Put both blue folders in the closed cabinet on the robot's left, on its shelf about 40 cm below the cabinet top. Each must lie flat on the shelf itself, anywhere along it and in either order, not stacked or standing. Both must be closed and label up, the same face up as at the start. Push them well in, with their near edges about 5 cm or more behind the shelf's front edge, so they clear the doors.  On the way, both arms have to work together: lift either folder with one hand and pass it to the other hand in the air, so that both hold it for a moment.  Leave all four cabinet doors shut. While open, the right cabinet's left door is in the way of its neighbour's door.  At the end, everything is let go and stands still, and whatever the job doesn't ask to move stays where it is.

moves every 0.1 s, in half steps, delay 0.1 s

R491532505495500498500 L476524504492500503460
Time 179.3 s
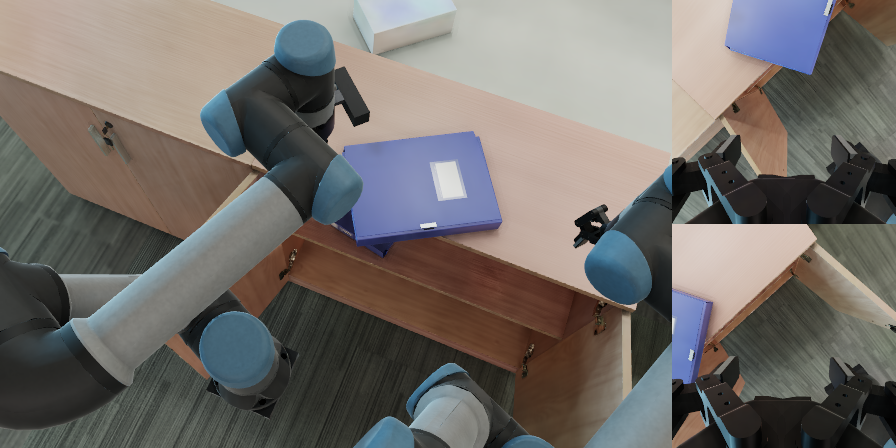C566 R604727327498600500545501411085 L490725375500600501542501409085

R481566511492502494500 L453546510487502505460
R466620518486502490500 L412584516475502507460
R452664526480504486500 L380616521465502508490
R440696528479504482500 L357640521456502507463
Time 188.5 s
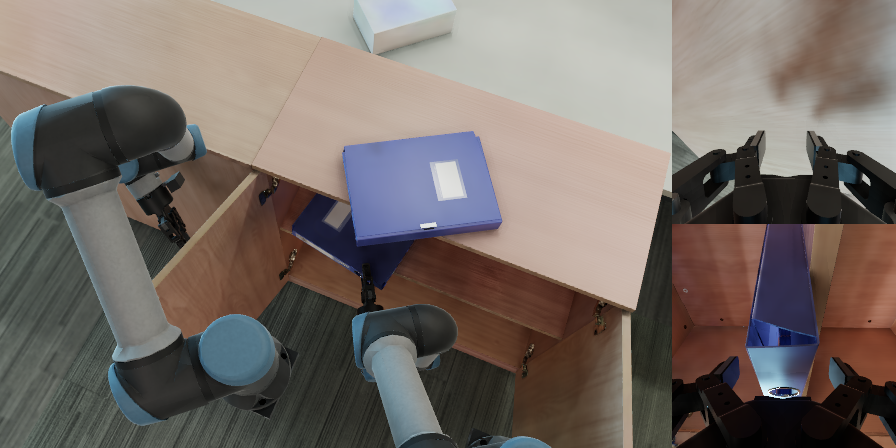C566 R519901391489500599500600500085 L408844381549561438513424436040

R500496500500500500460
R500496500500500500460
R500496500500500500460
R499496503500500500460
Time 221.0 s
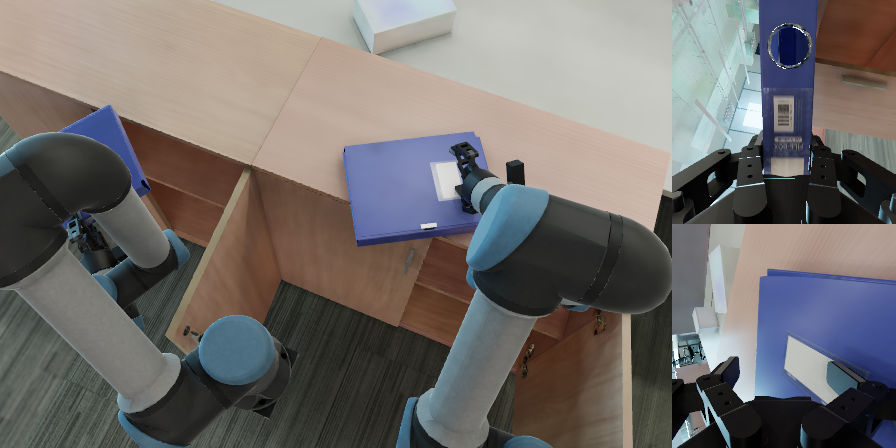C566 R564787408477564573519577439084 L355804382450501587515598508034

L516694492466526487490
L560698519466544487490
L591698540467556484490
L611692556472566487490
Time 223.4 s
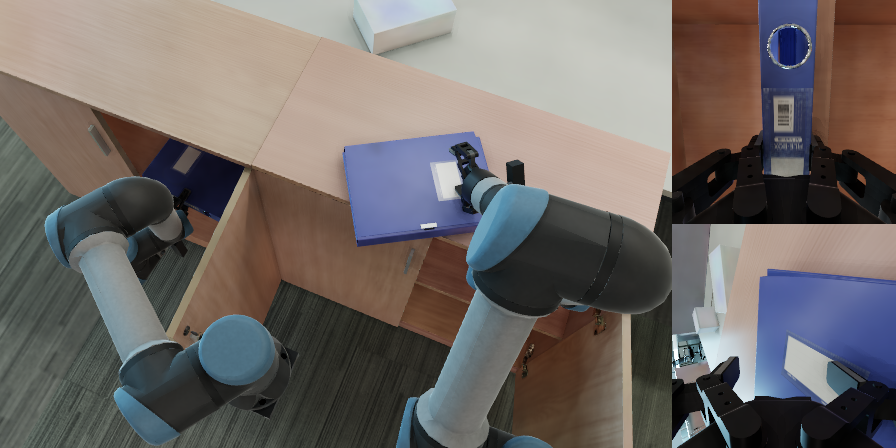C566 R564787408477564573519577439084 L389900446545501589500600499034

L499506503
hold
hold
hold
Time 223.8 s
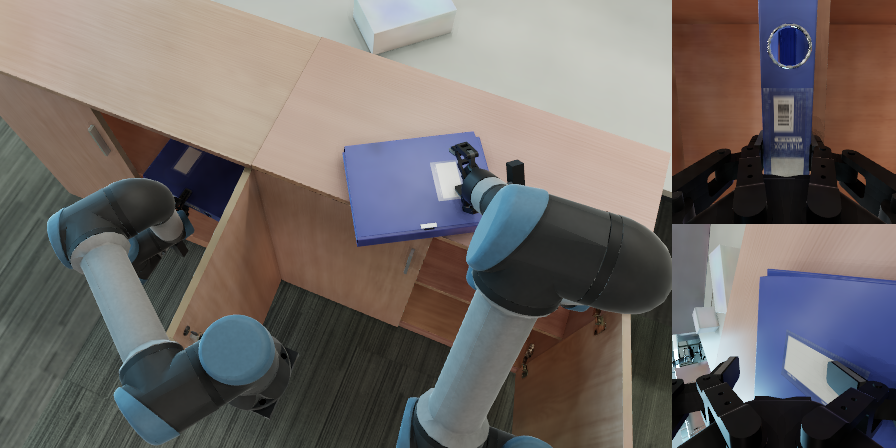C566 R564787408477564573519577439084 L389901447545500589500600499034

hold
hold
R497502499 L499500498500498500526
R496504499 L499502498500500500526
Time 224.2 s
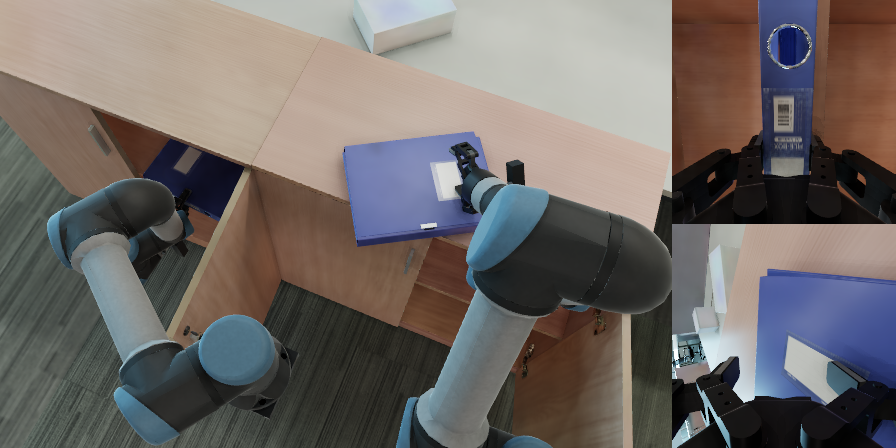C566 R564787408477564573519577439084 L389901447545500589500600499034

R485504499 L500502500500500500526
R475504496 L500502500500500500526
R454504495 L499502496500500500526
R438504492 L497502492500500500513
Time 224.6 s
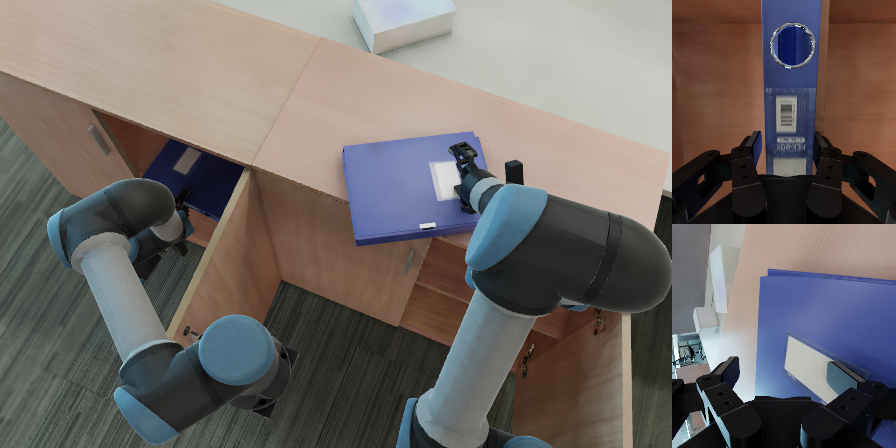C566 R562787408477564573519577439084 L389901447545500589500600500060

R424504489 L484502465
R415504488 L472502440
R410504485 L469502430
R408504486 L469500430
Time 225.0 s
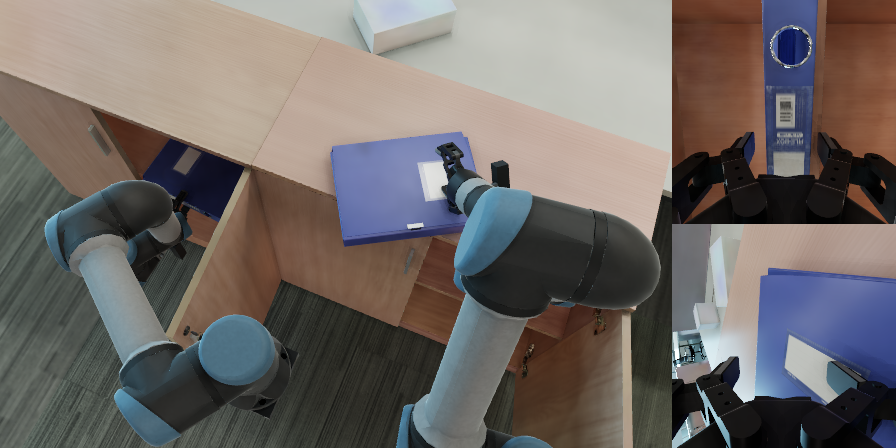C566 R554787408477564574519577439084 L387901443545500589500600500060

R407504484 L476498449
R407504484 L484496467
R408504486 L490496484
R408504486 L494494494
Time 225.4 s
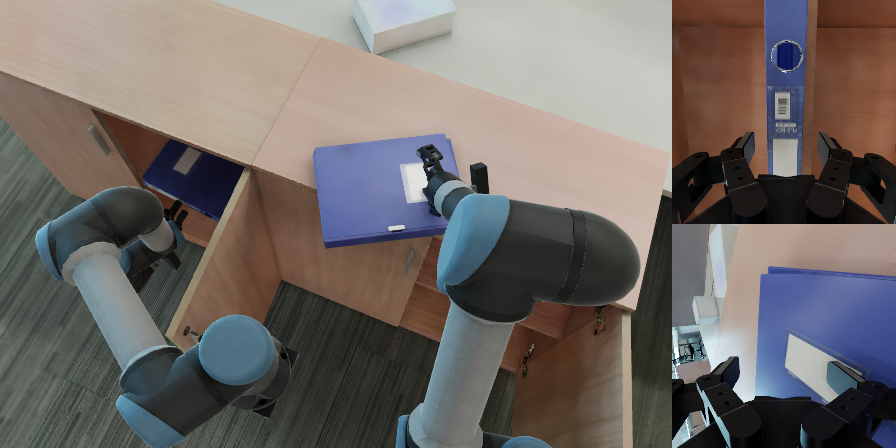C566 R543787406477564573519577439084 L385902436545501589501600499060

R419504488 L495494498
R430504489 L497494499
R450504490 L498494501
R468504492 L499494503
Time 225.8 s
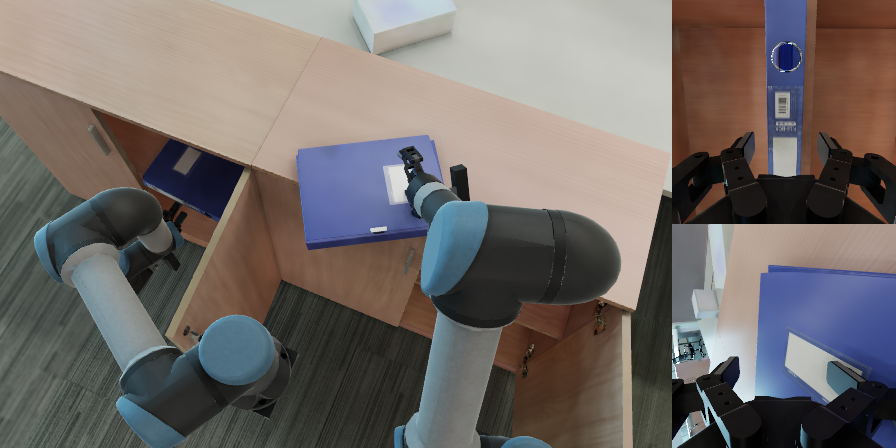C566 R535787405477564574519577439084 L384902436545500589500600499060

R481504494 L499496503
R488504496
R492504496
R494504496
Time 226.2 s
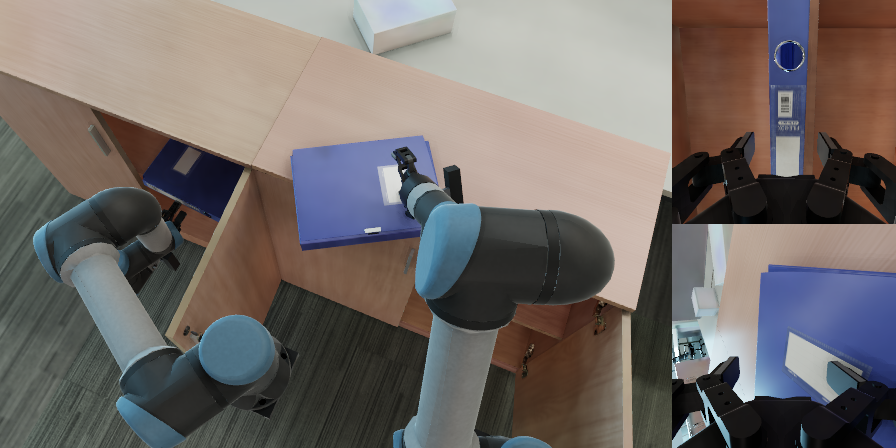C566 R533787405477564574519577439084 L384901436545500589500600500060

R494504496
R494504496
R494492496 L502490489491498486460
R496478495 L506480475482494472460
R494458489508498504500 L516462467468492450460
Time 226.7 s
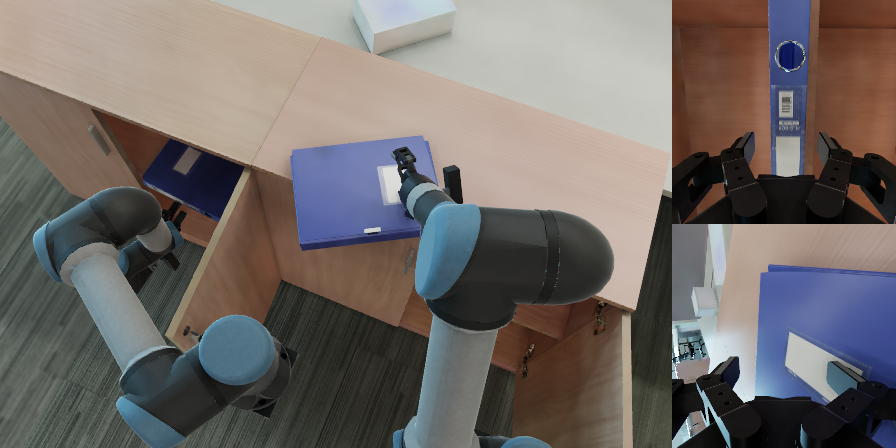C566 R533787405477564573519577439084 L384900436545501589503600498060

R494438483517496507500 L527448461456488431490
R494430464533492516500 L539438465447488417460
R494426447548488523500 L551434471443486410463
R497436425555484529500 L569438484439490405478
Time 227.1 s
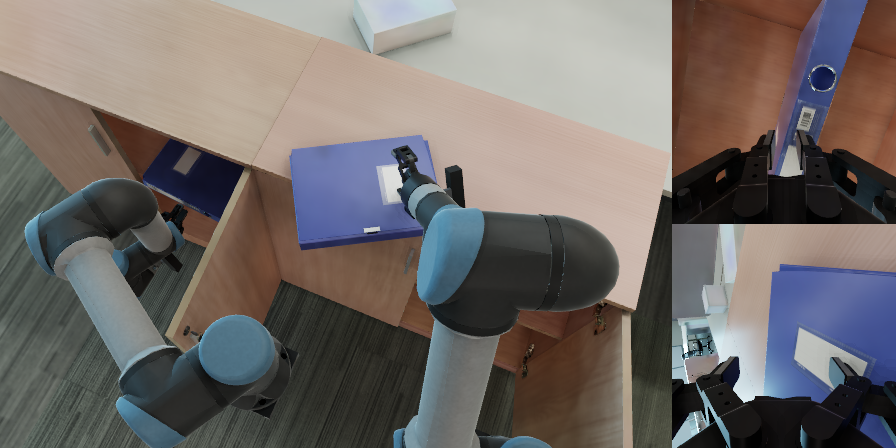C566 R532780403473556578517583446084 L388894431541505591531593481020

R498448405557482531500 L583442494438492403480
R503460389557482531500 L601458505436496404484
R505468375556482531500 L614472511436500402493
R508482366550484529500 L624492516436502404500
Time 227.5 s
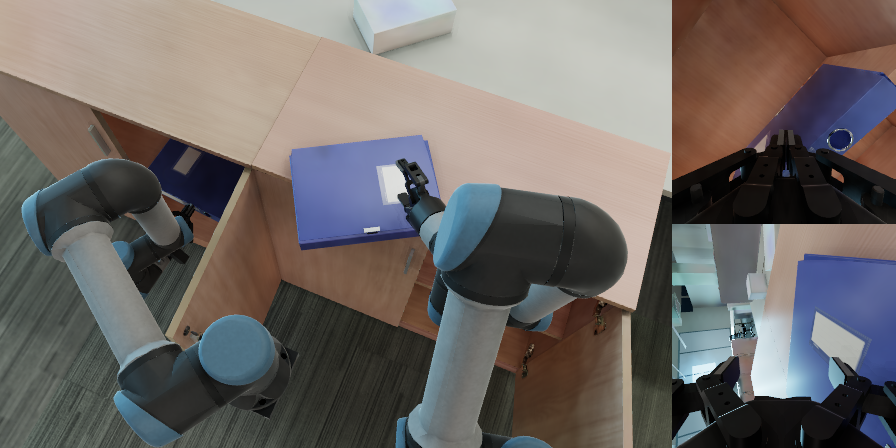C566 R533774392461532587508595469084 L398888431542511590564566461001

R509492357546484528500 L632508519437504406500
R512518364538486523500 L618522533448502425500
R515540374529488517500 L601532545459502443499
R525582402522494509500 L573536544474500462499
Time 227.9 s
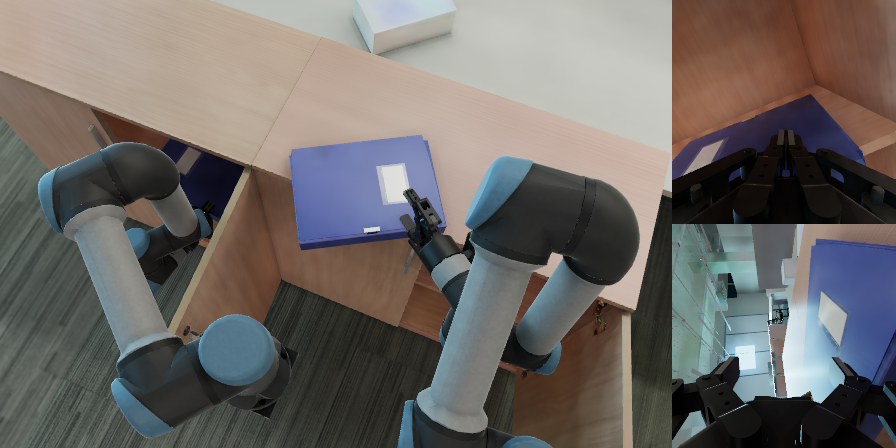C566 R534775377453510588499599488084 L412888434549516586581529449001

R535618426518500504500 L550538540484500478499
R543638459516506498500 L530534525492500488499
R546648486517510494500 L517530513494500494499
R526616519514508493500 L510524505
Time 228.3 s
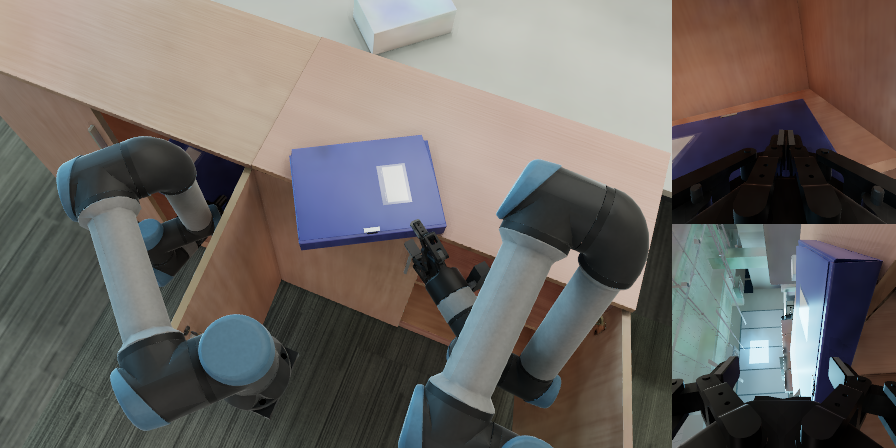C566 R539789369454503589498600495084 L418891439550517585583518447001

R505582543511506494500 L506518500
R491548552507504495500 L505514496
R481524553 L505512496
R482510540 L504512494
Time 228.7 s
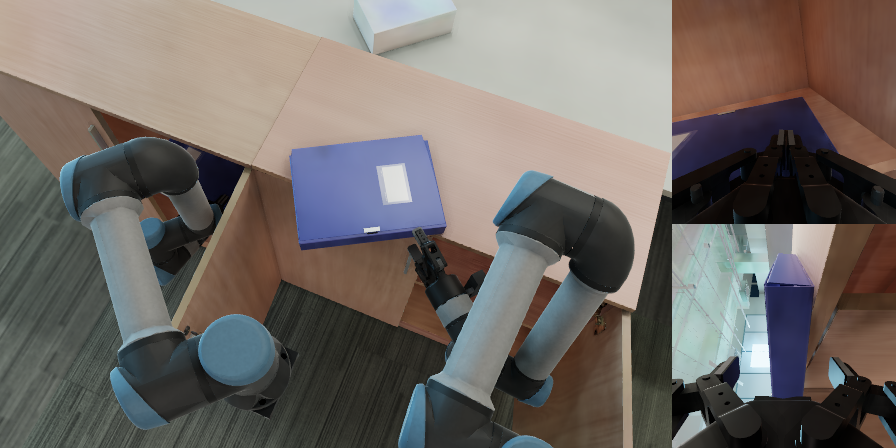C566 R540799373456500590500600500084 L418892440550517585583518447001

R488502526 L505510496
R493498515 L503508497
R496496508 L501504497
R498494505
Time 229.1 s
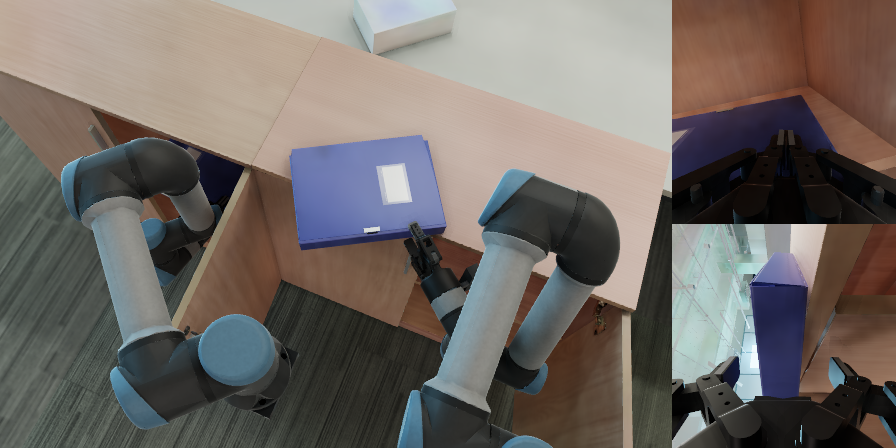C566 R539800376456500590500600500084 L419894439550518585583517447001

R497494503
R499494503
R498496501
hold
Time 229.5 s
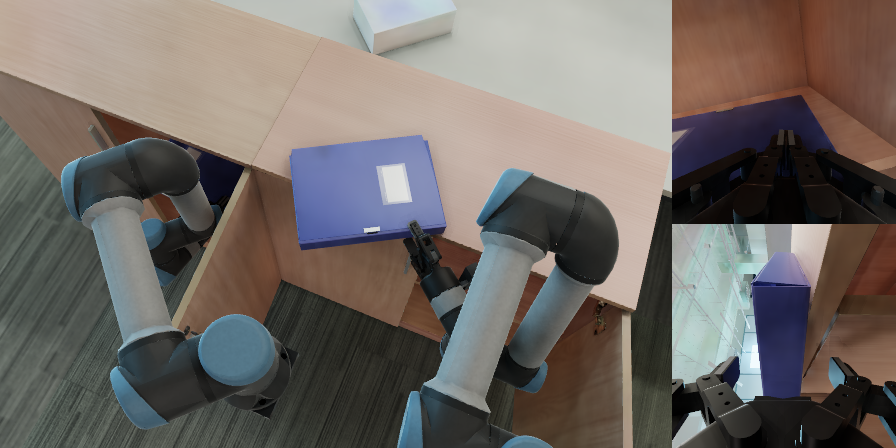C566 R538799377456500590500600500084 L419894439550518585583517447001

hold
hold
hold
R500500500498500501460 L503500501
R500498500498500501460 L502500506
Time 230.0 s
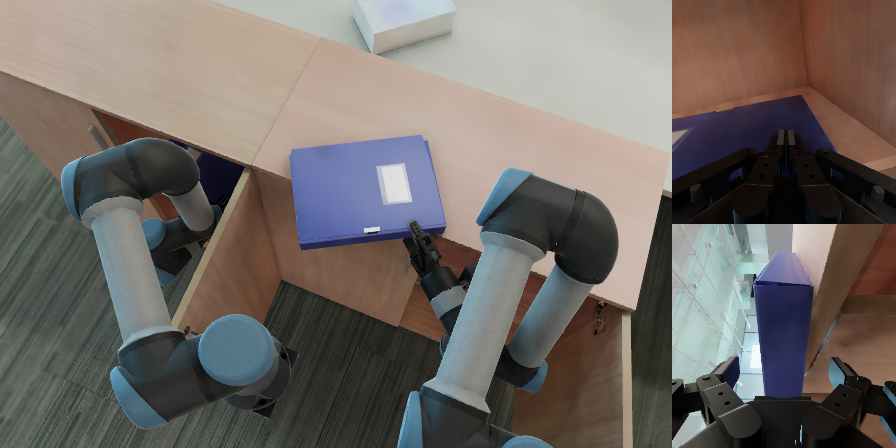C566 R538799377456500590500600500084 L419894439550518585583517447001

R500500500498500501460 L508500516
R500500500498500501460 L512500528
R500500500498500501460 L517500543
R500500500500500500460 L524502555
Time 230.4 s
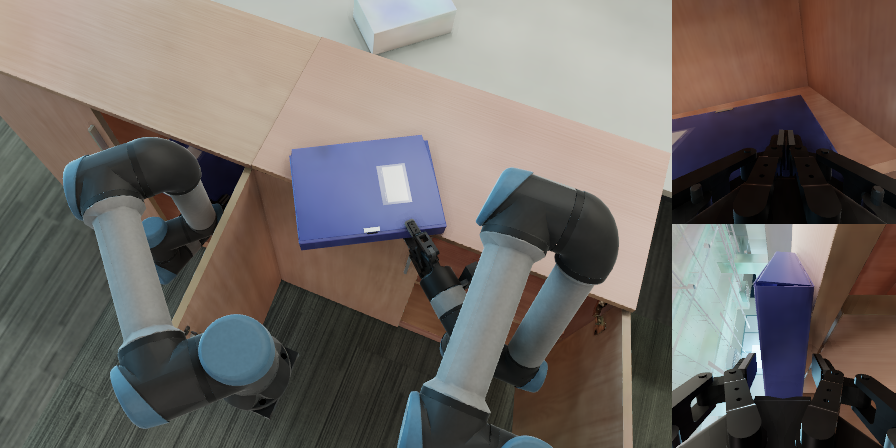C566 R538799377456500590500600500044 L419894442550518585583517447001

R500500500500500500460 L523502566
R500500500500500500460 L519502572500498500499
R500490500500500500466 L502502571500494500499
R500478500500500500465 L483502567500490500499
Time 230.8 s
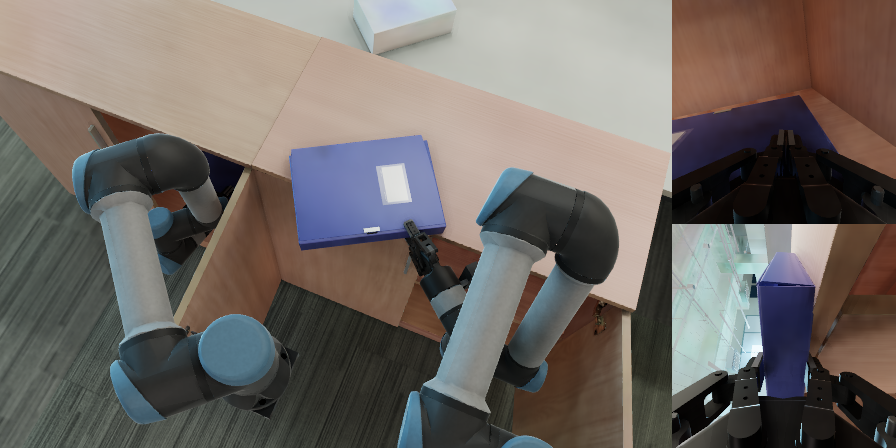C566 R538799377456501590500600499035 L422894450550518585583517447001

R496446506501502502465 L462500562500486500499
R491418512503506501465 L450500558500482500499
R481398530505516502490 L440502553500482500499
R472388548505524502490 L436502552500480500499
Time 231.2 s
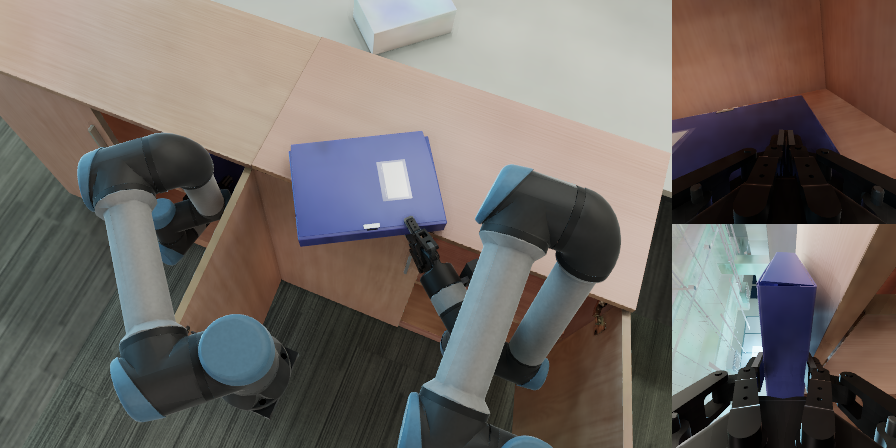C566 R538792378458500591500600500035 L418894457545517588586517452001

R469390575504538501490 L431502550500480500499
R468396596502548499490 L430502548500480500499
R470400608500560500490 L428502549500482500499
R473402616497566499490 L428502549500482500499
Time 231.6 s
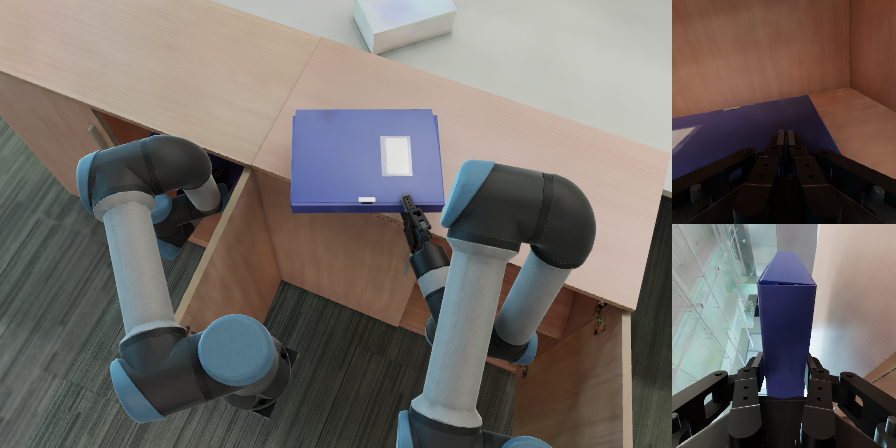C566 R534779388473499596500600501035 L410894464538517591590517459001

R473400611497572499490 L427502547500484500499
R476396606496576499490 L427502547498484501499
R482406583498570501490 L427502547498484501499
R487418560500562500490 L427502547498484501499
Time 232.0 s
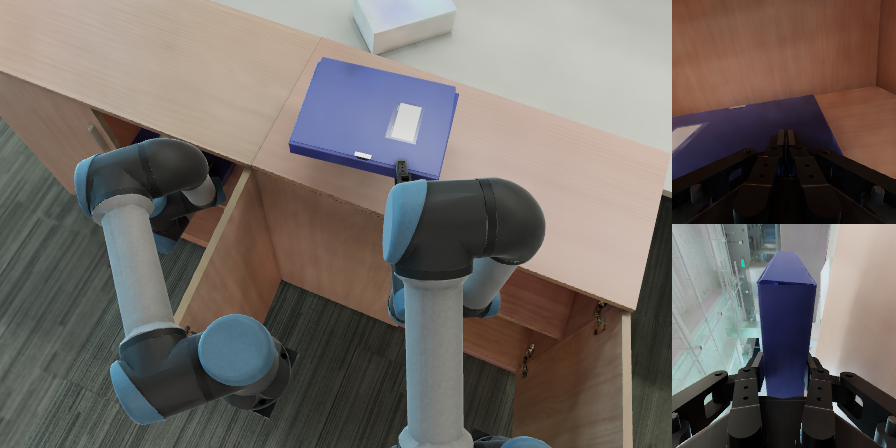C566 R532768401503501600500600499035 L402894470532517593592517465001

R492440537502542499490 L427502547499484498499
R494460519503526501490 L427502547499484498499
R497476510503514501490 L427502547499484498499
R498486505503508501490 L427502547500484500499
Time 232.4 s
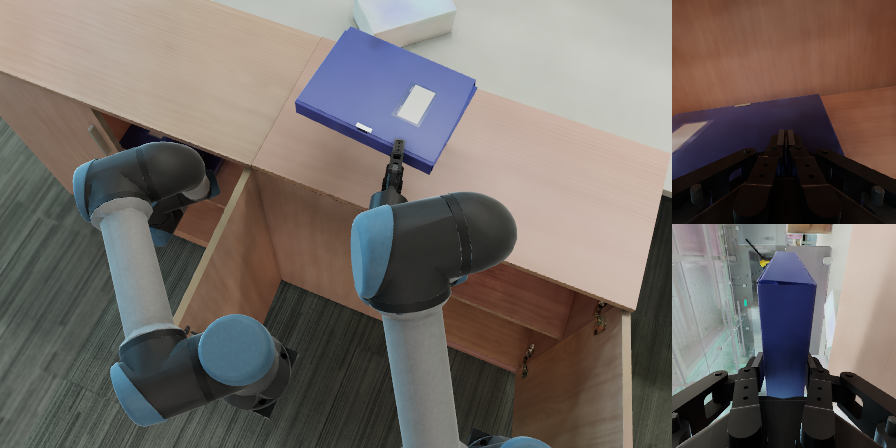C566 R531762405520501598500600499035 L394894476527517595594517470001

R499492504 L427502547500484500499
R499494503 L429502546500484500499
R499494503 L429502546498482501499
L427502547498480501499
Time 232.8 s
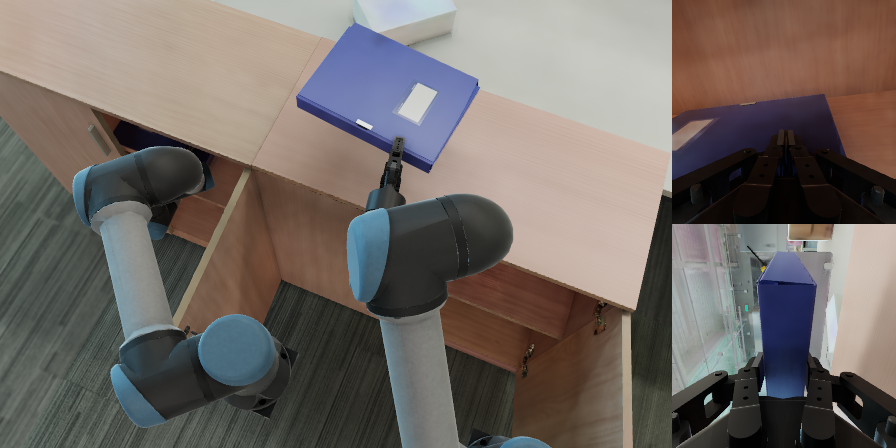C566 R531761406522500598500600500035 L387894483521517596596517476001

L427502547498478501499
L427502547500476500499
L427502547500476500499
L427502547500476500499
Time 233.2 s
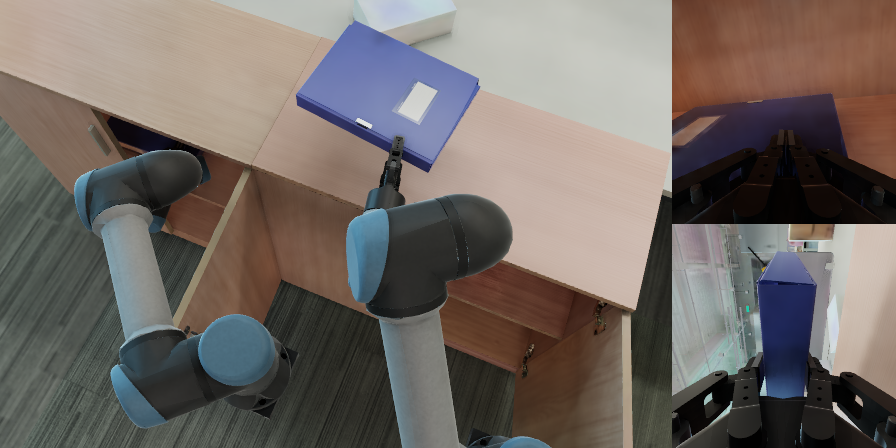C566 R531761406522500598500600500035 L378894489512517598597517485001

L429502546500476500499
L430502548500476500499
L430502548500476500499
L432502547500476500499
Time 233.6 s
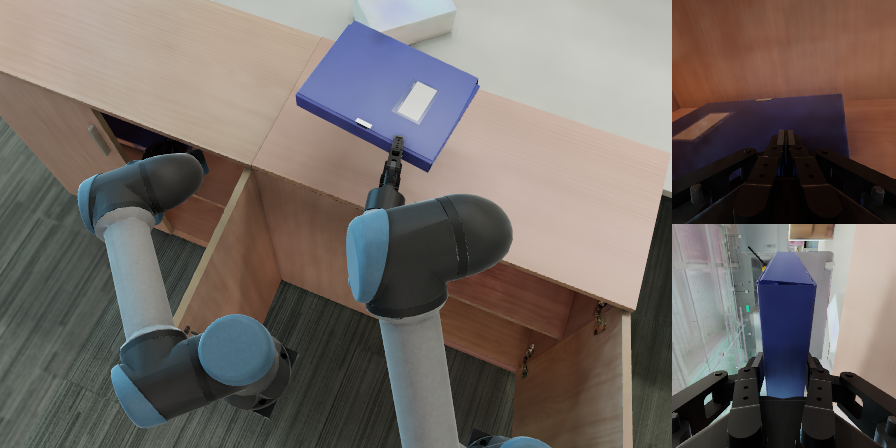C566 R531761406521500598500600500035 L370894495502517599598517495001

L445500536500480500499
L460496525498486501499
L490484495499494503499
L514470467499500504499
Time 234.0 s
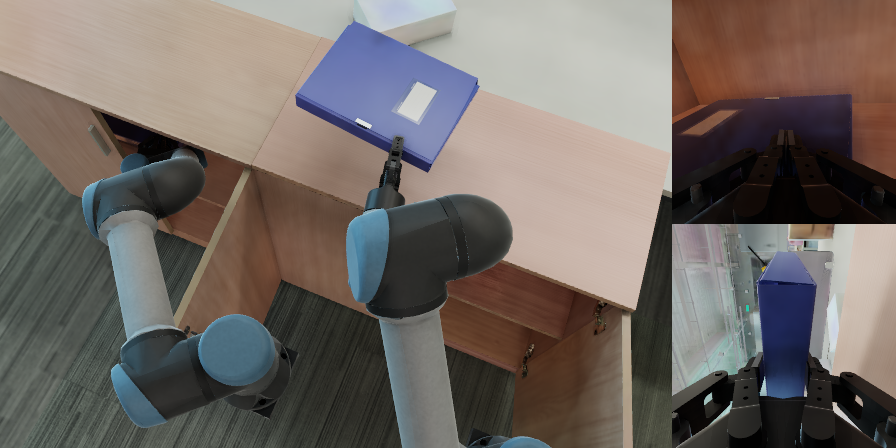C566 R531761406521500598500600500035 L364893499495517598598517502001

L547464424500510511499
L571458390501516515499
L580458359503522520499
L581458338504524522499
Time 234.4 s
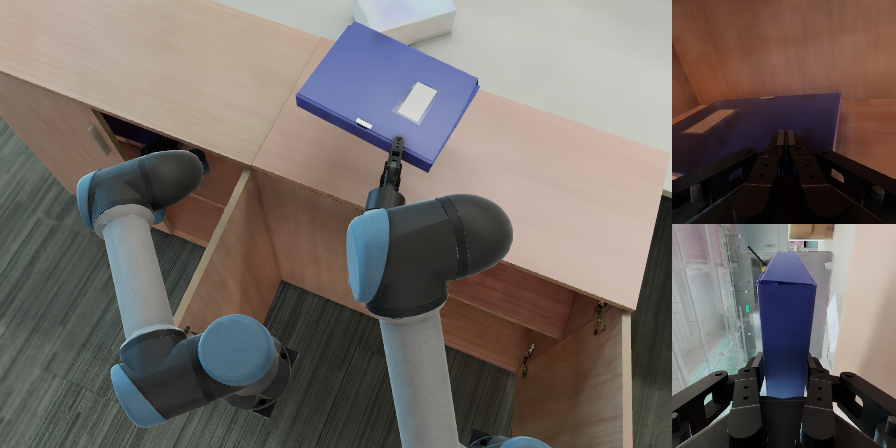C566 R531761406522500598500600500035 L370891489498518598598521498001

L566460322504526524499
L554460311503528527499
L542462305503530527499
L535464303504530528499
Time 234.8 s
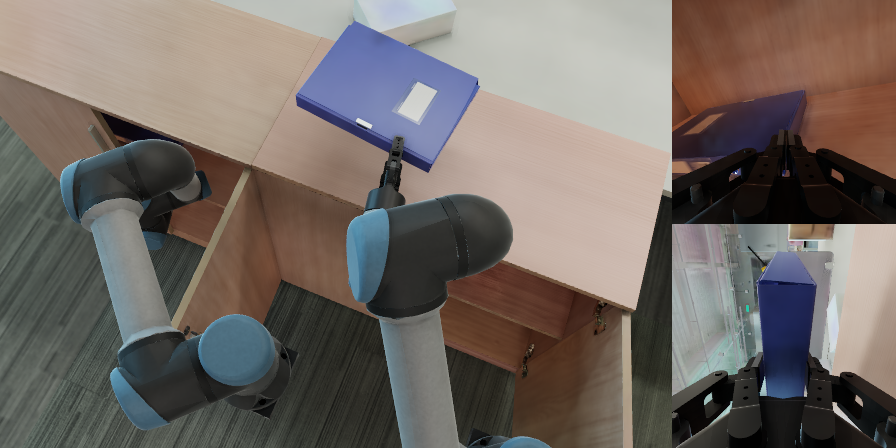C566 R531761406522500598500600500035 L379889467507518598594530487001

L526466327504526524499
L521470355504522522499
L512474400503514516499
L507478440503510509499
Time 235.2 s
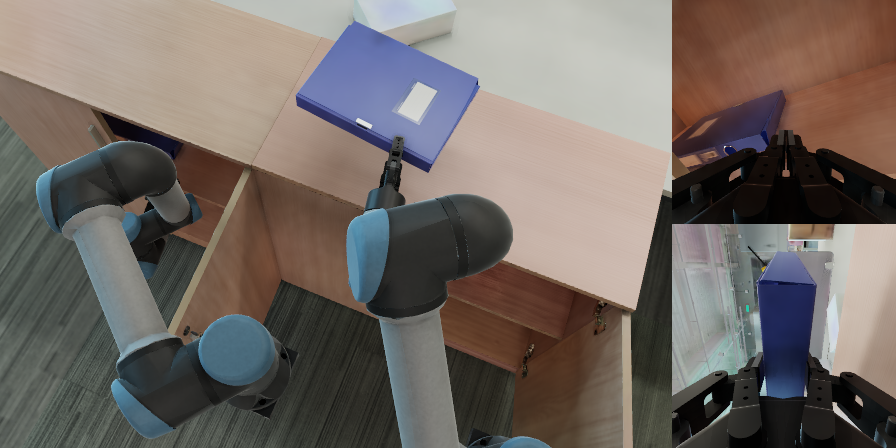C566 R531761406522500598500600500035 L382887447516518597589539478001

L502482470502506506499
L498484488
L497484497
L494486500
